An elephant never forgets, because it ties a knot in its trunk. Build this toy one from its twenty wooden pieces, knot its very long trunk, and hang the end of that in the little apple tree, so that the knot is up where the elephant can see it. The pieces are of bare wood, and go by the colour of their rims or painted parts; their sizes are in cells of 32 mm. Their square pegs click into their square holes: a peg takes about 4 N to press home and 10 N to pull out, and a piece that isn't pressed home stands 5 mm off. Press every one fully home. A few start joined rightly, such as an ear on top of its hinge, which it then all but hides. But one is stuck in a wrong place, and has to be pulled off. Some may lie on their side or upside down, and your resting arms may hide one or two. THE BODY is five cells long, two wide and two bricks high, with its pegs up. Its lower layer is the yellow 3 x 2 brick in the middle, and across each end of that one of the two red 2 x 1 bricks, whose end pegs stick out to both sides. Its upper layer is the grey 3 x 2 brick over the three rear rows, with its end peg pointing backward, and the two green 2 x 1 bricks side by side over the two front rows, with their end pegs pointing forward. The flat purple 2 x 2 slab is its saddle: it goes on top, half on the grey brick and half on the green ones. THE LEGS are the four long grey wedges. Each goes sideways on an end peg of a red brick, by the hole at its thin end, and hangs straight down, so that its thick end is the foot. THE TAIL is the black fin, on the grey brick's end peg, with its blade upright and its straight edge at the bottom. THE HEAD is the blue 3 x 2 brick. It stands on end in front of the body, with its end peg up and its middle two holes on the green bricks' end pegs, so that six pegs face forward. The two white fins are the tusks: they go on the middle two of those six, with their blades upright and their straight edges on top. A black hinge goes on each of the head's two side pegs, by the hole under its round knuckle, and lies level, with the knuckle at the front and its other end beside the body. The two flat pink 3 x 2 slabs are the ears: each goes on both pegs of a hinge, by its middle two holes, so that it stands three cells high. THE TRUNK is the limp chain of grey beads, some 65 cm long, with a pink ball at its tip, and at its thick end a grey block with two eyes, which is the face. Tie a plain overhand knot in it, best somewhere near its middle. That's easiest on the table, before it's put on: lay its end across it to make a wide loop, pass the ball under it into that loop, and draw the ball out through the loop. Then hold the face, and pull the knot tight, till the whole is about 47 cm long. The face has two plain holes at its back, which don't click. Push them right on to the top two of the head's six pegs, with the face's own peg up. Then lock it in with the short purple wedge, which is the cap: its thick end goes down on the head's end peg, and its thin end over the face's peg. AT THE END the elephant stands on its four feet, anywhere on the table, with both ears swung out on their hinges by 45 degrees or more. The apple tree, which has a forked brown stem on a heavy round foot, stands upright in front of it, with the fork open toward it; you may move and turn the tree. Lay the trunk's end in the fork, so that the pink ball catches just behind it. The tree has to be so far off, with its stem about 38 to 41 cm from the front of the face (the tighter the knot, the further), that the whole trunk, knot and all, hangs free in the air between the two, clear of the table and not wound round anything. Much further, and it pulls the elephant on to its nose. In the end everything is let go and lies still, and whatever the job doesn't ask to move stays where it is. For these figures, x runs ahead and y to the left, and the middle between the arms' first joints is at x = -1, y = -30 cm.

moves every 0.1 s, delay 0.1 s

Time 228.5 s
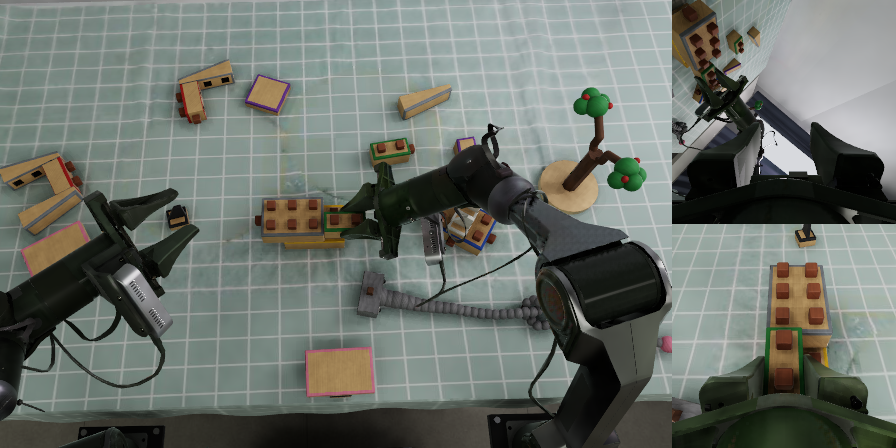C567 R500701335426567497496500600031 L451656321572518567468423556046

R495511475494494498490
R496509477494494499490
R498506482496495499490
R498505483496495499490
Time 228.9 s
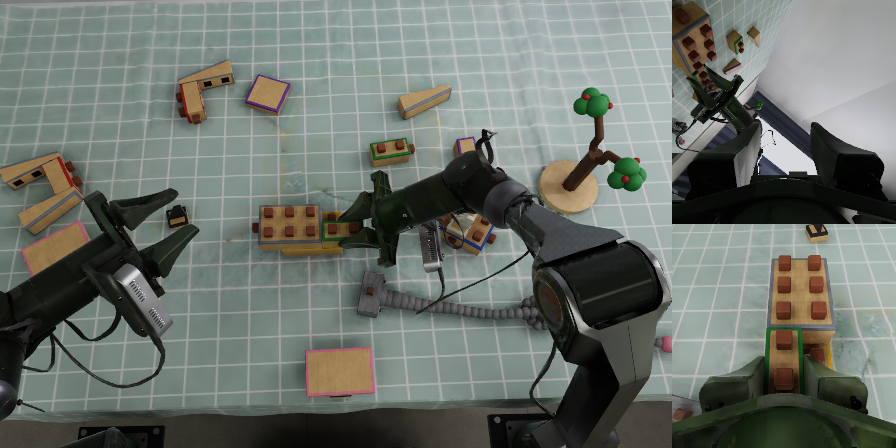C567 R499703332427568494495502600031 L451656321572518567468423556046

R498504484496495499490
R498504484496495499490
R498505484496495499490
R498505483496495499490
R498505483496495499490
R498505483496495499490
R498505484496495499490
R498504484496495499490
R500508489498497499490
R503512494500498498490
R505517495500499496490
R508522497501499494490
R510525495500499493490
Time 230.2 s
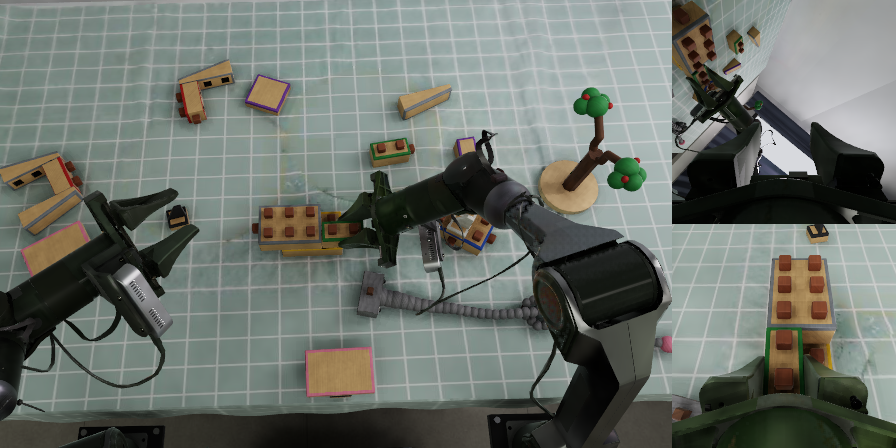C567 R499703332427568495494501600031 L451656321572518567468423556046

R511527494499499492490
R512529493498499492490
R512529493498499492490
R514531493498499491490
R515534492498499490490
R516536492497499489490
R516536492498499489490
R517538491497499489490
R518540491497499488490
R518539491497499488490
R518538491498499488490
R518538491498499488490
R518538491498499488490
R518539491497499488490
R518539491497499488490
R518539491498499488490
R518538491498499488490
R512527494498499492490
R506515496499500495490
R503509497499500497490
R499503499500500499490
R500504498500500499516
R501505497499500499516
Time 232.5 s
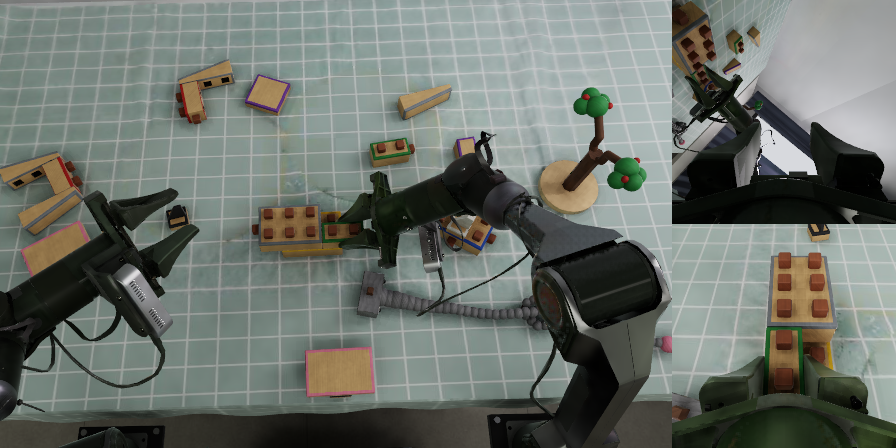C567 R499704332427568495493500600032 L451656321572518567468423556046

R501506496499499498512
R499497497
R498493499
R497492500
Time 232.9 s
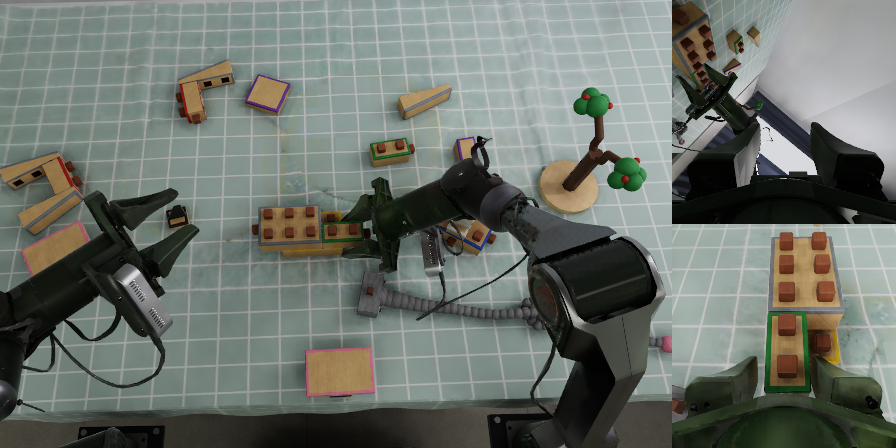C567 R500708331430571495494501600045 L451656321572518567468423556046

R497491500
R497490500
R500484500
R502478500
R506466500
R510454501501499503500
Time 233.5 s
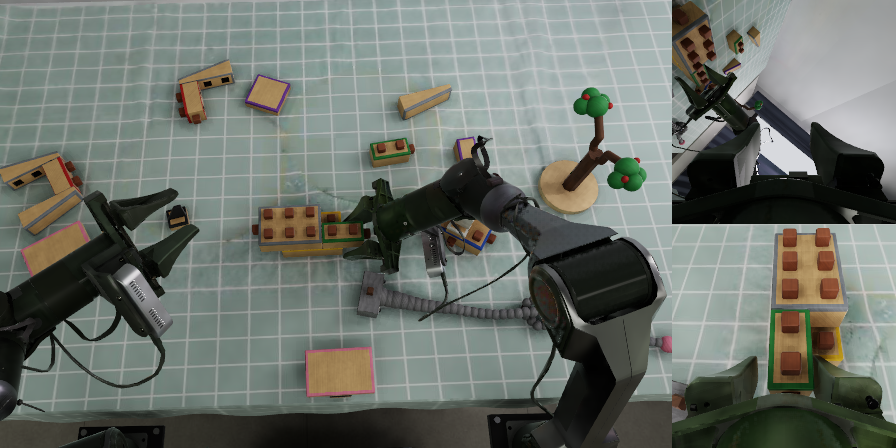C567 R501707331431572494493502600045 L451656321572518567468423556046

R512448503503498502500
R513448503504497501500
R510457503508492499500
R507465504510488497500
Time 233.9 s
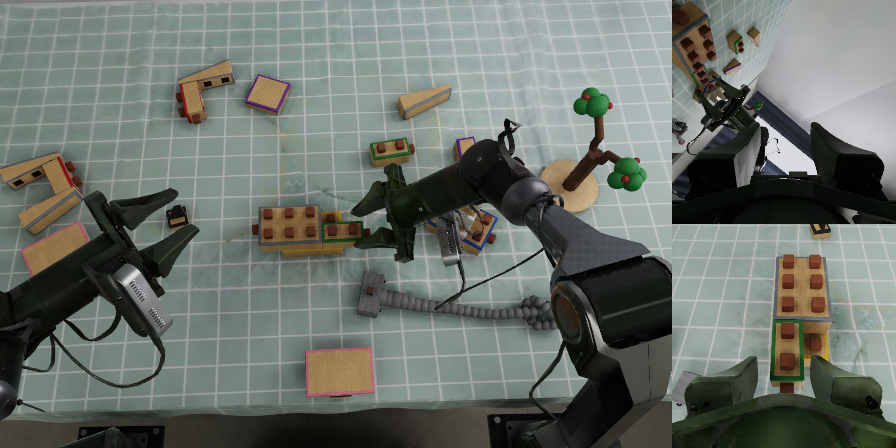C567 R505696332431572494491500600045 L451656321572518567468423556046

R505472506513485494500
R504475507515483493500
R503479508516483492526
R503483508516482492526
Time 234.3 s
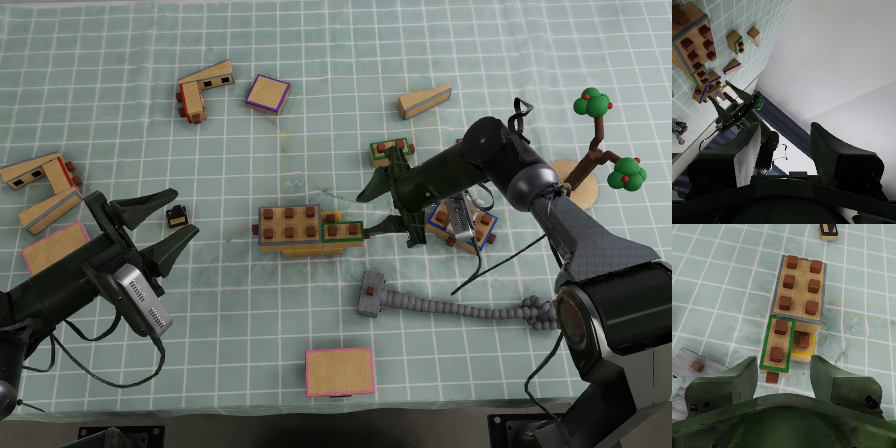C567 R508691335437577494477489597052 L451656321572518567468423556046

R505489509516481491512
R506494511515481491500
R507498512515481491500
R507500513515482491500
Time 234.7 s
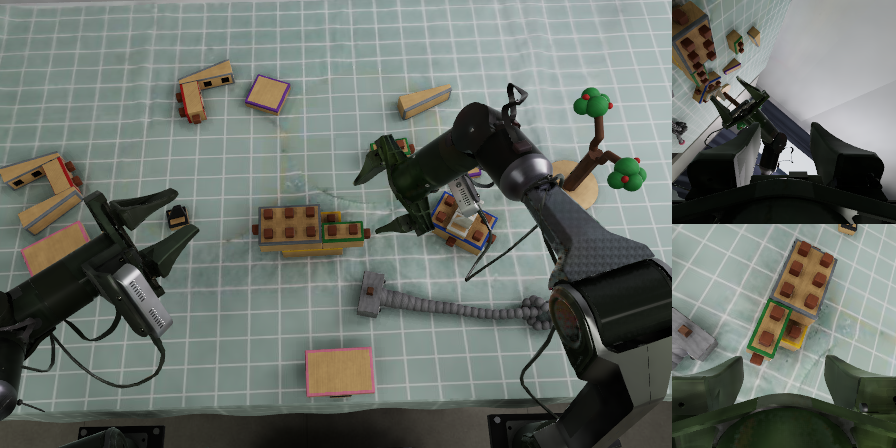C567 R510691339447585496455475586071 L451656321572518567468423556046

R507499515515482491500
R507498518515482490500
R507497520515481490500
R507497520515481490500
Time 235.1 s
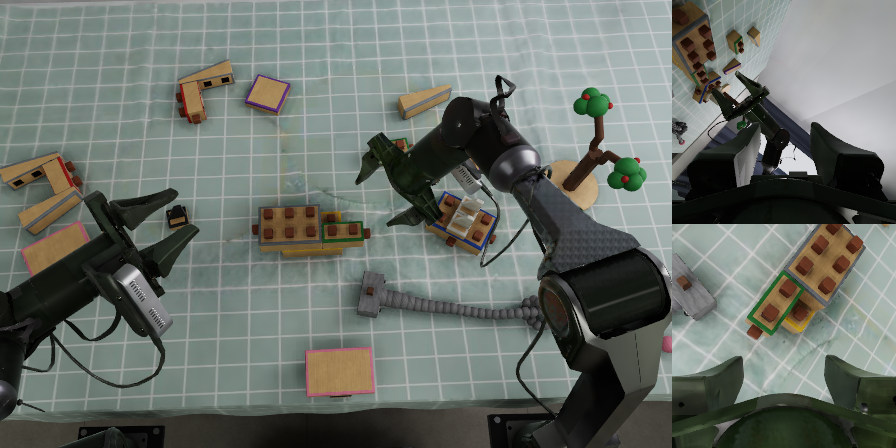C567 R512694343456590498438471573071 L451656321572518567468423556046

R507497520515482490500
R507496521515482490500
R507494522515482490500
R507494523515481490500
